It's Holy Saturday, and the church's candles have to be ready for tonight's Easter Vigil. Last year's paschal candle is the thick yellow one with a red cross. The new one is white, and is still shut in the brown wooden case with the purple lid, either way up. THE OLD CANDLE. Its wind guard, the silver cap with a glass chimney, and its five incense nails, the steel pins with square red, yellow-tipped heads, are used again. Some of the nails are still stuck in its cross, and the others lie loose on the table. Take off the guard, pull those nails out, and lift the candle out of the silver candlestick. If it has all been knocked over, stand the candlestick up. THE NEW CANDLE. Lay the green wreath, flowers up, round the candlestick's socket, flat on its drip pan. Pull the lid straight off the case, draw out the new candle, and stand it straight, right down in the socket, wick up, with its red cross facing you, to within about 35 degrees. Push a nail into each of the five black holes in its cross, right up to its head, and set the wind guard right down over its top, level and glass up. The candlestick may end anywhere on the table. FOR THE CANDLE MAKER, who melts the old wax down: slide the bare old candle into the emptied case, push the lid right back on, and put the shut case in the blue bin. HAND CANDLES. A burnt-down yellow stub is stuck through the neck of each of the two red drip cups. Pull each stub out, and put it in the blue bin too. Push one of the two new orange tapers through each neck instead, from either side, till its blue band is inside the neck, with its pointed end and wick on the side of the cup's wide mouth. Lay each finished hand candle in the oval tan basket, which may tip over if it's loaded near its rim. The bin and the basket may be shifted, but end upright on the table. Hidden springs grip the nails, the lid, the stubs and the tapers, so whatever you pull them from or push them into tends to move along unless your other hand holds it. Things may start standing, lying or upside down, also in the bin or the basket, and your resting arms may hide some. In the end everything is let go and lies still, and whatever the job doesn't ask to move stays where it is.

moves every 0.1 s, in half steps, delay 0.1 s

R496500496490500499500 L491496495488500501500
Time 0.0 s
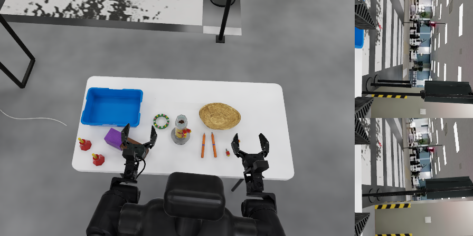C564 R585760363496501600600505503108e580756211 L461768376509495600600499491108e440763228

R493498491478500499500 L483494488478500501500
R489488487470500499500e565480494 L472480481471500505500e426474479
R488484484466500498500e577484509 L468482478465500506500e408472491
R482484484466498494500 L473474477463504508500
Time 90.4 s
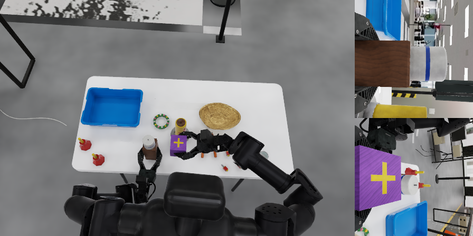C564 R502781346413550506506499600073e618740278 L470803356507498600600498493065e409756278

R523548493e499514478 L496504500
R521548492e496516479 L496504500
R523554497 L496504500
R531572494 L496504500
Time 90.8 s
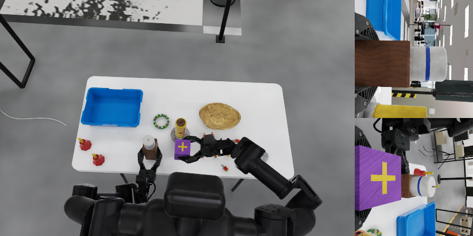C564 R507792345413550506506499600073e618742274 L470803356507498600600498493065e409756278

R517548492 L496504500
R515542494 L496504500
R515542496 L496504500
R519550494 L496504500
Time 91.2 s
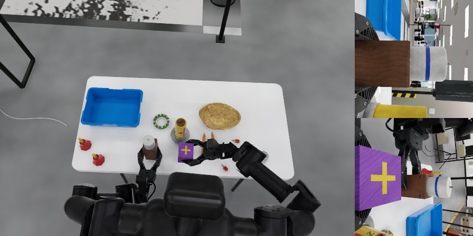C564 R511801344414550506506499600073e618744272 L470803356507498600600498493065e409756278

R513540493 L496504500
R509530495 L496504500
R504526496 L496504500
R502520498 L496504500
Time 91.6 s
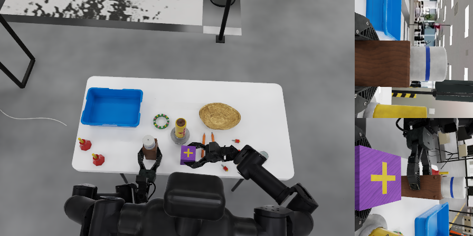C564 R513808343414550505506500600073e616746271 L470803356507498600600498493065e409756278

R500516498 L496504500
R500516498 L496504500
R498516496 L496504500
R500516496 L496504500
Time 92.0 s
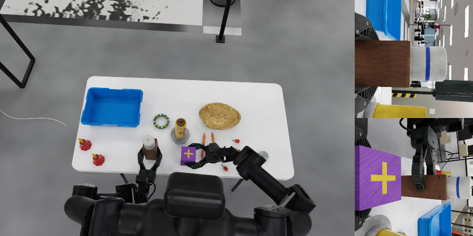C564 R513811343414550505506500600073e615747271 L470803356507498600600498493065e409756278

R500512498 L496504500
R500508498 L496504500
R498502498 L496504500
L496504500
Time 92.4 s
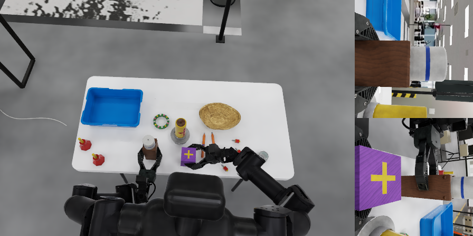C564 R514813343414550505506500600073e614748271 L470803356507498600600498493065e409756278

L496504500
L496504500
L496504500
L496504500
L496504500
L496504500
R498506500 L496504500
R498512500498500500490 L496504500
R500512500 L496504500
R500512502498500502490 L496504500
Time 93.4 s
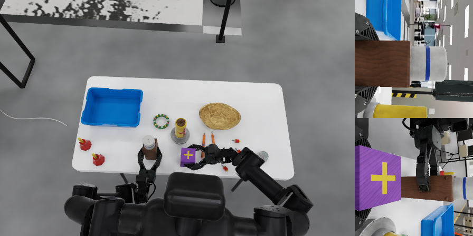C564 R513815343414550505506501600073e613748271 L470803356507498600600498493065e409756278

R500512504 L496504500
R500512504 L496504500
R500506502500500500523 L496504500
R502502502500500500524 L496504500
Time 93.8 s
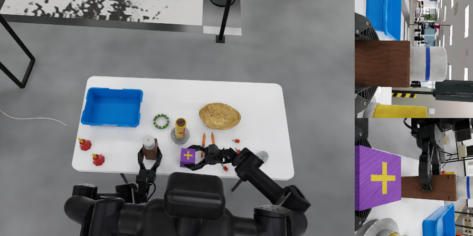C564 R513816343413549504506502600075e612749272 L470803356507498600600498493065e409756278

R502502500500500500520 L496504500
R502500502500500500510 L496504500
L496504500
L496504500
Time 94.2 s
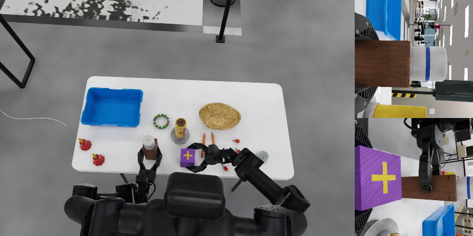C564 R513817343413549504506502600096e612749271 L470803356507498600600498493065e409756278

L496504500
L496504500
L496504500
L496504500
L496504500
L496504500
L496504500
L496504500
L496504500
L496504500
R520484498 L496504500
R540468499 L496504500
R546456499 L496504500
R539450496 L496504500
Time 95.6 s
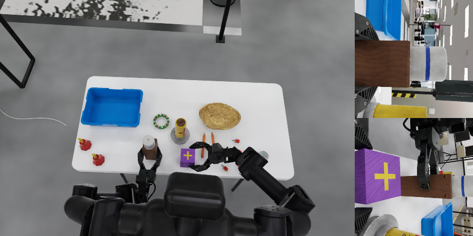C564 R519811343413549504506502600096e616746270 L470803356507498600600498493065e409756278

R514448498 L496504500
R496450500 L496504500
R480446502 L496504500
R479444506 L496504500
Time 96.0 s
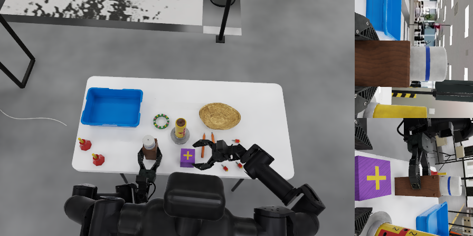C564 R519801343413549504506503600096e621742270 L470803356507498600600498493065e409756278

R469436508502502498492 L496504500
R461428510502502498492 L496504500
R444416512504500500489 L496504500
R436416515504502500493e481508528 L496504500
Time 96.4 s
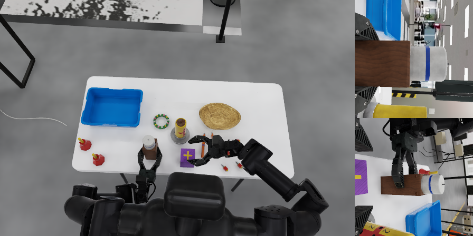C564 R512789345414550505508503600088e621740273 L470803356507498600600498493065e409756278

R422414515504502500492e468514536 L496504500
R416416514504502500494 L496504500
R422432515504500500494 L496504500
R428450514504500502500 L496504500
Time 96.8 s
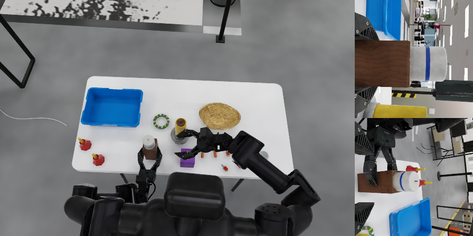C564 R497774348414551507509502600081e614742281 L470803356507498600600498493065e409756278

R432464510 L496504500
R433486506502502500500 L496504500
R441504507 L496504500
R453518505 L496504500
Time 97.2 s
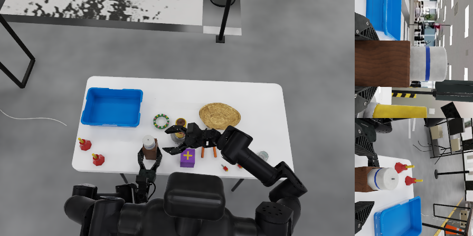C564 R484770350414550509511501599079e606745288 L470803356507498600600498493065e409756278

R463516508 L496504500
R477510505 L496504500
R482510502 L496504500
R483512504 L496504500
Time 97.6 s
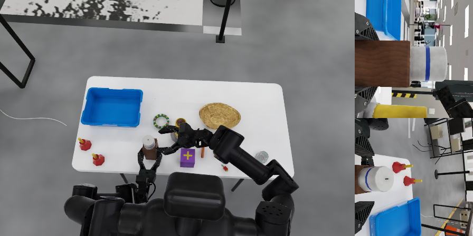C564 R479773351414550509511501599079e601746290 L470803356507498600600498493065e409756278

R482510502 L496504500
R486508502 L496504500
R486508502 L496504500
R486508502 L496504500
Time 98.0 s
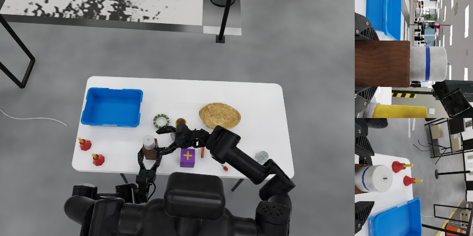C564 R476775351414550509511501599079e598747291 L470803356507498600600498493065e409756278

R486508500 L496504500
R490506501 L496504500
R496504502 L496504500
L496504500
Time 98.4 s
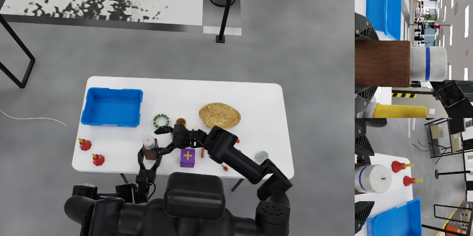C564 R474776352414550509510501599079e597748291 L470803356507498600600498493065e409756278

L496504500
L496504500
L496504500
L496504500
L496504500
L496504500
R488508501 L496504500
R474516501 L496504500
R470518500 L496504500
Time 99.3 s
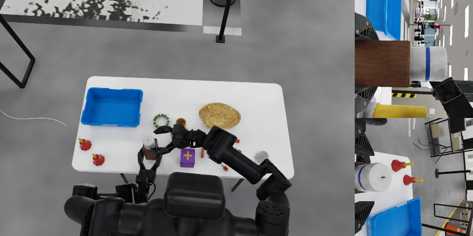C564 R472777352414550509511500599079e595748292 L470803356507498600600498493065e409756278

R474514501 L496504500
R480512502 L496504500
R488506499 L496504500
R492506501 L496504500
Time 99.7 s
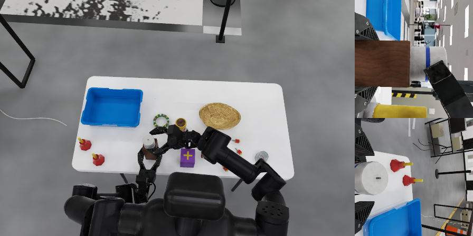C564 R468780352414550509511500599079e591749293 L470803356507498600600498493065e409756278

R490506503 L496504500
R486508500 L496504500
R486506500 L496504500
R486506500 L496504500
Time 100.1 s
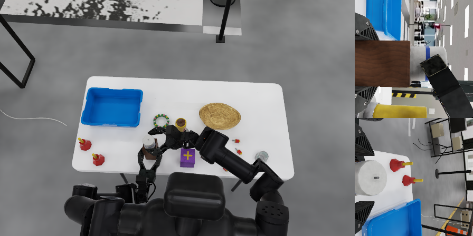C564 R465781353414550509511500599079e589750293 L470803356507498600600498493065e409756278

R492504501500502500464 L496504500
R496502500500502500464 L496504500
R500502498500500500471 L496504500
R500500498500500500487 L496504500
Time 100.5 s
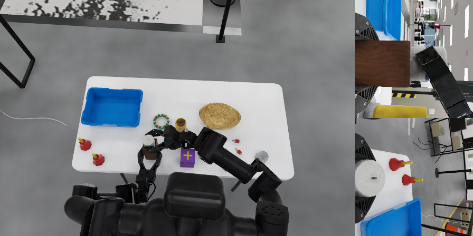C564 R464781353414550510511500599056e588750293 L470803356507498600600498493065e409756278

R500500498500500500487 L496504500
R500500498500500500487 L496504500
L496504500
L496504500
L496504500
L496504500
L496504500
L496504500
L496504500
L496504500
R500490500 L496504500
R500478500 L496504500
R500462502 L496504500
R496450502 L496504500
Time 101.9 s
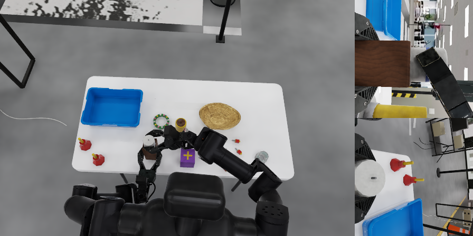C564 R465781352415552510512501599056e589749294 L470803356507498600600499493065e409756278

R494432503 L494502501
R494426503 L494502501
R492420503 L494502501
R489416505504498504490 L494502503
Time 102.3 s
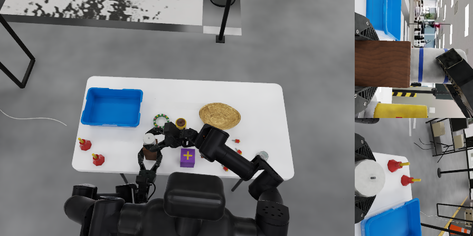C564 R466771352415553509512502599056e588747296 L470803356507498600600499493065e409756278

R489418505504498504490 L494502503
R490420503505498505490 L496502502
R490418503505498507490 L496502502
R492422503504498504490 L498502502
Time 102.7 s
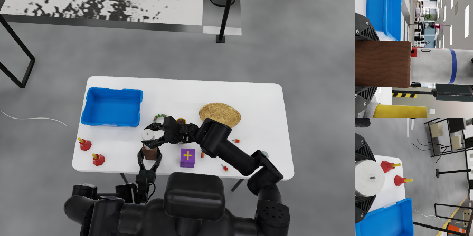C564 R465759352415552509511501599056e587744300 L470803356507498600600499493065e409756278

R494426503
R492426503
R492428501e495470528
R494430501e495468530
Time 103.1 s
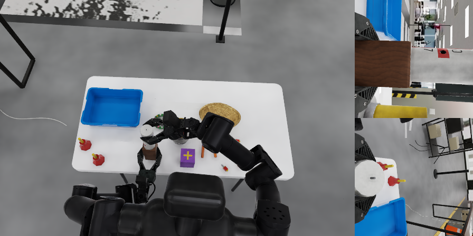C564 R465748352415552509512502599056e585741305 L470803356507498600600499493065e409756278

R496436502
R494446503
R499450510505506505490
R504450519507512505490
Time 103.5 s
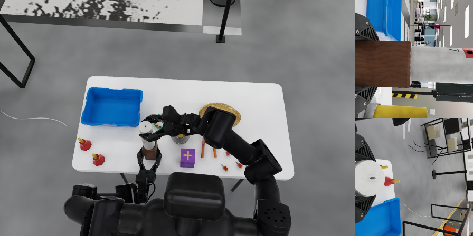C564 R465740353415551510513501599056e584737308 L470803356507498600600499493065e409756278

R514454532509522507490e504500500
R523462543511532509490e507510491
R534470552513536510490
R534472550511536509490
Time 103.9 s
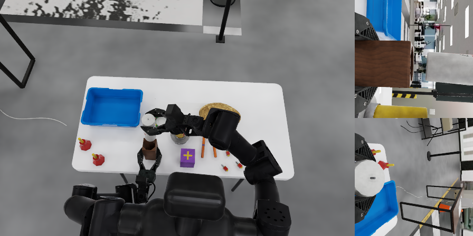C564 R470734361417547532533495594056e584739306 L470803356506498600600499493065e409756278

R532474550511536511490
R532472552513536512490e506520481
R536482557511536511490e516512482
R539490559511534509490
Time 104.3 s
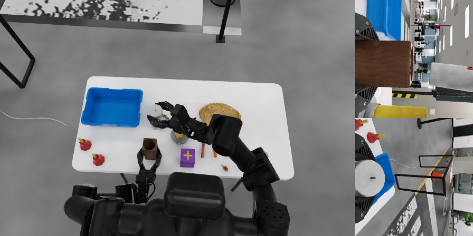C564 R478730373427539556557491581056e583745301 L470803356506498600600499493065e409756278

R524496535507520507490
R522502533505518505490
R531508548505524505490
R534510552505526505490e507506491
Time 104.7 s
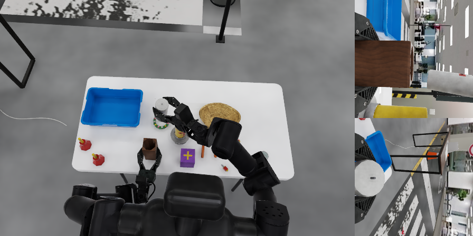C564 R485732382437534569571489570056e584747298 L470803356506498600600499493065e409756278

R529520546502522504490e509502495
R532530550500520500490
R538534555498522500490
R524520535500514500490
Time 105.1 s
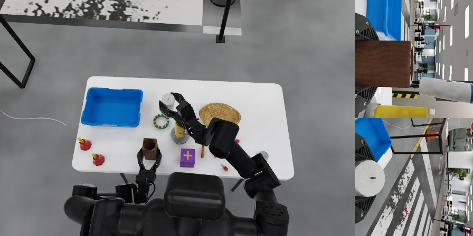C564 R492739391448535578580490558056e585749296 L470803356506498600600499493065e409756278

R518522532496510500490
R524532539494512499490
R533542548492516499490e503488512
R520520535496510500490e508486515
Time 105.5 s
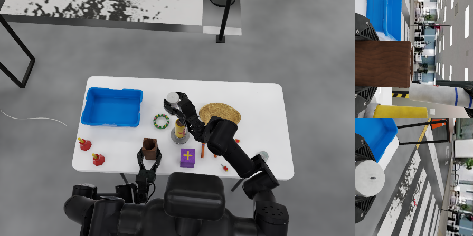C564 R497747398455539580585492552056e584749296 L470803356506498600600499493065e409756278

R518524532492506497490
R524532539490506499490
R529544544486506500490
R518522532492504501490
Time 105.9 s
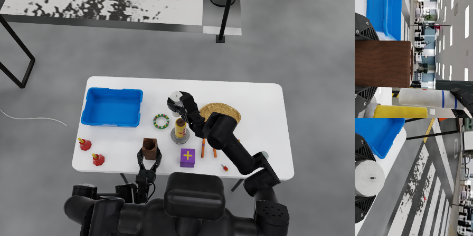C564 R502757404458548577586494550056e585747298 L470803356506498600600499493065e409756278

R516520532496506502490
R518532536496506504490e509488509
R525548543494508503490e509488509
R521530531498506500490
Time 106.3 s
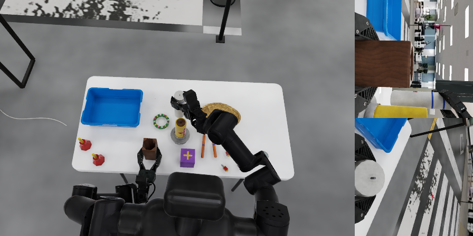C564 R506766410461551576588498547056e585746299 L470803356506498600600499493065e409756278

R517524526502506500490
R513526528502508504490
R517536526500508502490
R510528521502506502490e502496502
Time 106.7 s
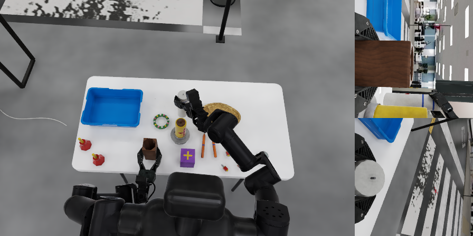C564 R510773415464552578591499542056e585746300 L470803356506498600600499493065e409756278

R504514519
R506512515
R505506513
R501504508502502502490
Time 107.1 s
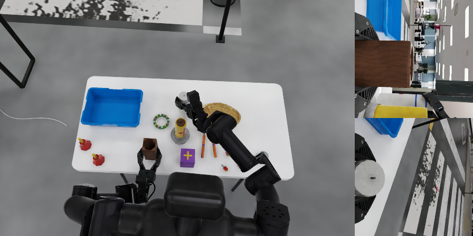C564 R510778417465551578591499541056e585746299 L470803356506498600600499493065e409756278

R501506506
R499506506
R497504508
R495504505e505492507
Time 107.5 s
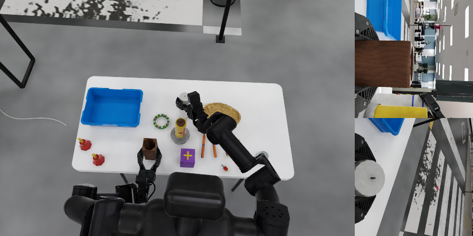C564 R511781417465551579591500540056e585746299 L470803356506498600600499493065e409756278

R495496505e505492507
R501490508
R501490506
R501490506
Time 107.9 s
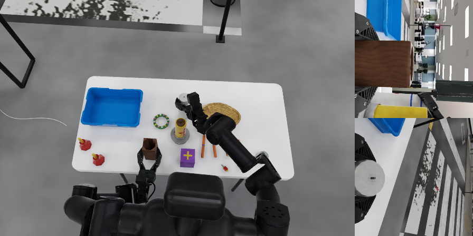C564 R511781417465551578591500541056e586746299 L470803356506498600600499493065e409756278

R501490506
R501490506
R501492506
R502494504
R500496502
R500496502
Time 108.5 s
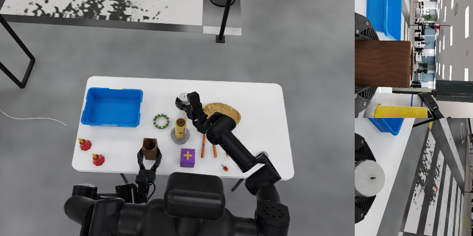C564 R511781417465551579591500540056e586745300 L470803356506498600600499493065e409756278

hold
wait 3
R500504500
R500510498498500502490
R500516496
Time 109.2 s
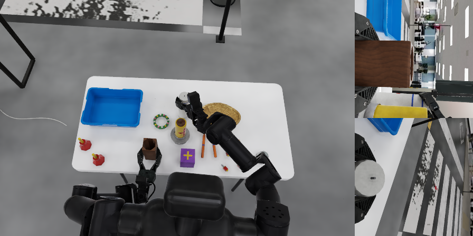C564 R511780418465550579592500540056e586745300 L470803356506498600600499493065e409756278

R498518496
R498516496
R496518496
R497518494
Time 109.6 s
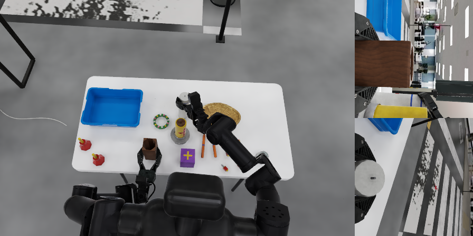C564 R511781418465550579592501540056e586746299 L470803356506498600600499493065e409756278

R497516494e506496503
R497516492e506496503
R499518492
R499518492
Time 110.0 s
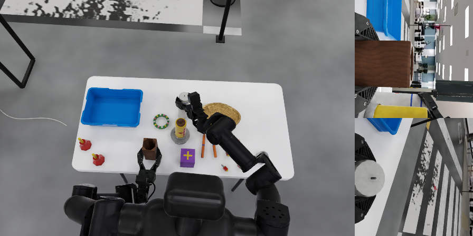C564 R511781418465549580592501540056e586745300 L470803356506498600600499493065e409756278

R499516492
R501516492
R500500500500500500490
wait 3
R500502500500500500523
R500502500500500500523
R500500500500500500519
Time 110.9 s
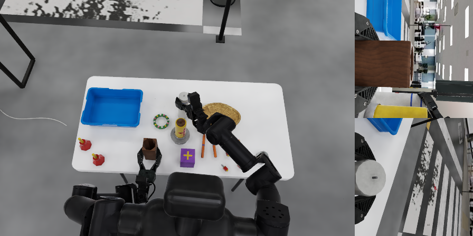C564 R511782418465550579592501540069e586745300 L470803356506498600600499493065e409756278

R500498500500500500508
hold
hold
hold
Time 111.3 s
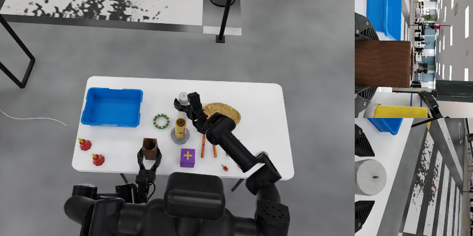C564 R511782418465550579592501540077e588745299 L470803356506498600600499493065e409756278

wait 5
R510482481
R519464462
R520450446
R517446440502498502500
R508438428508496503500
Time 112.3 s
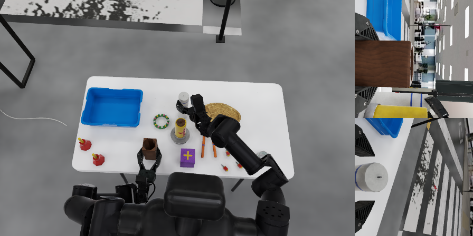C564 R514772409464549579591501540077e594746295 L470803356506498600600499493065e409756278

R503436422510496503500
R497456419508494503500
R499470425508494503500
R498482427506494503500
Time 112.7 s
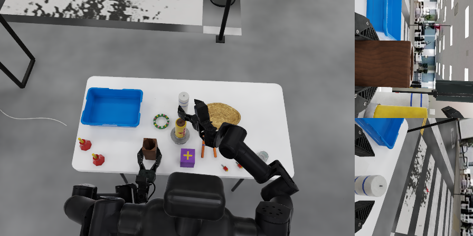C564 R515762394461543582590499543077e602747288 L470803356506498600600499493065e409756278

R498488449504496502500
R500508452506496503500e517516456
R501522442508496503500e523518438
R497538425504496504500
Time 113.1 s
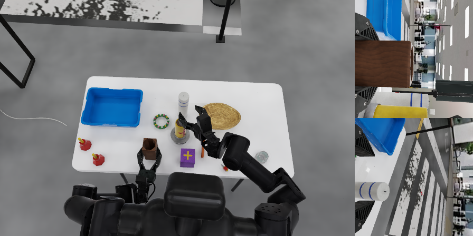C564 R515761383458538583589498545077e607749279 L470803356506498600600499493065e409756278

R496528445
R494538451502496502500
R497538457506496503500
R494552451
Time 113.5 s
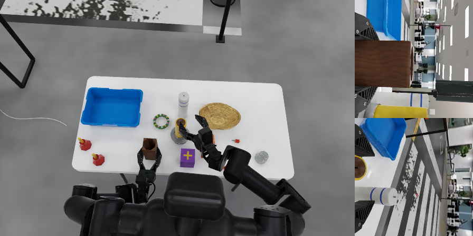C564 R515766374456534583588498547077e611750270 L470803356506498600600499493065e409756278

R497540459500496500500
R495526471
R491524491
R487518505
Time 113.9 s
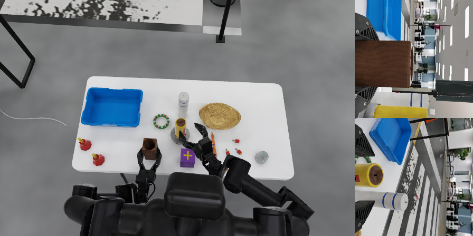C564 R515772369455534583588498548077e613751265 L470803356506498600600499493065e409756278

R487516511502498502500
R489510511
R489514509
R489510509
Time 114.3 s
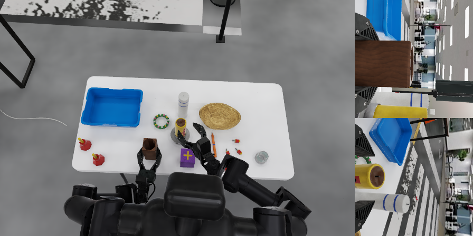C564 R513775371454533583587498549077e611752266 L470803356506498600600499493065e409756278

R489510509
R491508507
R492504501
R494502499
